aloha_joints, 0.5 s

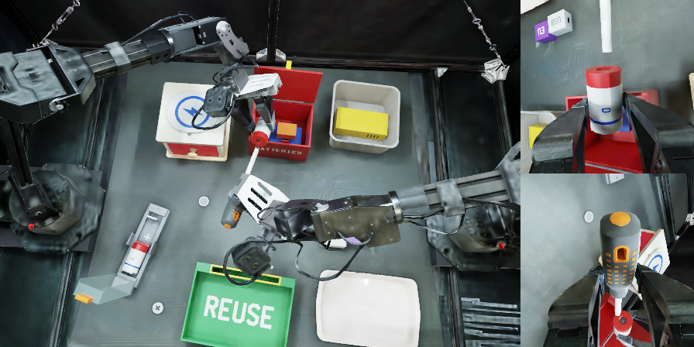R joints 10 9 7 -35 44 -29, -5 48 200, 29 59 -76, 40 65 65, 29. L joints 37 23 -7 -42 77 150, 163 11 159, -53 -38 -76, 7 87 -49, 32. Camera -182 12 923, 30 0 -95, 4 -100 1
[0.649, 0.398, -0.118, -0.731, 1.339, 2.619, 0.45, 0.181, 0.161, 0.129, -0.615, 0.767, -0.511, 0.41]

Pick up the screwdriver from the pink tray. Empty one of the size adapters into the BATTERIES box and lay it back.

[0.637, 0.423, -0.090, -0.734, 1.311, 2.630, 0.28, 0.161, 0.136, 0.137, -0.609, 0.743, -0.521, 0.22]
